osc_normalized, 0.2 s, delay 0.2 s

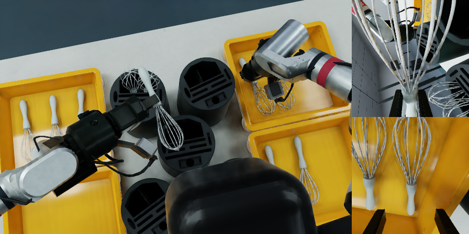R 464 -282 82, 11 -3 -99, -17 98 -5, 63. L 372 46 325, 40 -86 -32, 2 36 -93, 13. Camera 146 41 1097, 23 -5 -97, -21 -98 0

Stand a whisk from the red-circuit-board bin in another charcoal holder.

[0.000, 0.000, 0.000, 0.000, 0.000, 0.000, -1.00, 0.162, -0.121, 0.105, -0.388, 0.211, 0.224, 1.00]
